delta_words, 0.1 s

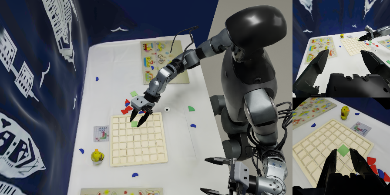R -45 810 432, -51 61 -60, -74 5 67, 32. L 175 672 186, -92 24 30, 30 -2 95, 82. Camera 854, 0 83 56, 100 0 0

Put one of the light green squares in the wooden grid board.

R right 27 down 6 near 54 tipaway 2 ccw 1 tipright 1 close 4 L right 0
